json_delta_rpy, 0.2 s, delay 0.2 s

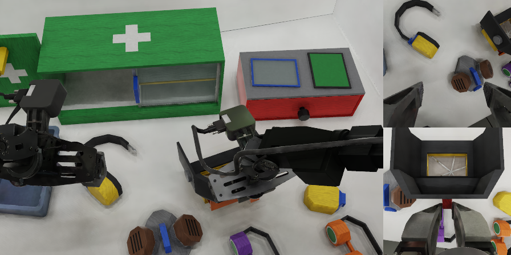R 210 -61 135, 18 6 -98, 29 -96 0, 14. L 208 211 248, 33 -28 -90, -24 -95 20, 70. Camera -104 59 826, 55 -4 -83, -7 -100 0

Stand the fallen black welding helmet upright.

{"right": {"position": {"x": 3.1, "y": 1.0, "z": 28.7}, "rotation": {"roll": 3.3, "pitch": 7.2, "yaw": -10.1}, "grip": 0.00}}
